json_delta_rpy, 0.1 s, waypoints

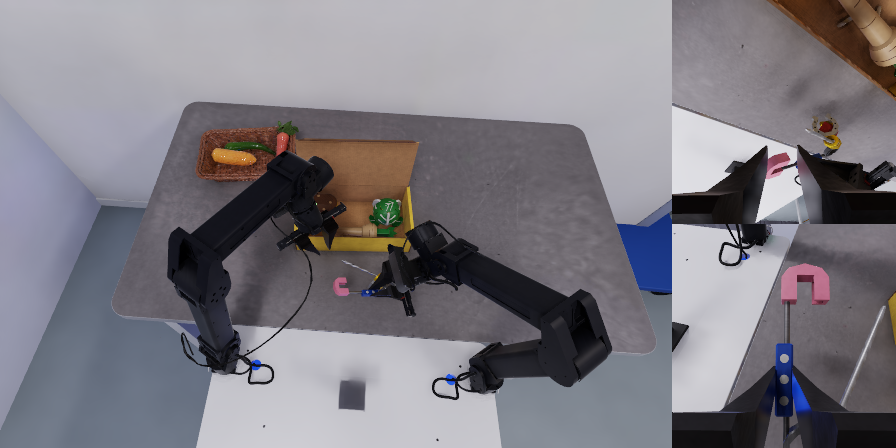R 162 -38 101, -20 73 -65, 97 24 -3, 14. L 233 87 165, -22 -31 -92, 59 -80 13, 24. Camera -160 45 957, 50 2 -86, 7 -100 2

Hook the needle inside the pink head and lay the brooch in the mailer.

{"right": {"position": {"x": -0.4, "y": 0.3, "z": 0.3}, "rotation": {"roll": 0.0, "pitch": -0.1, "yaw": 0.1}, "grip": 0.00}, "left": {"position": {"x": 2.0, "y": -26.4, "z": -1.1}, "rotation": {"roll": 9.2, "pitch": 6.8, "yaw": 28.5}, "grip": 0.26}}
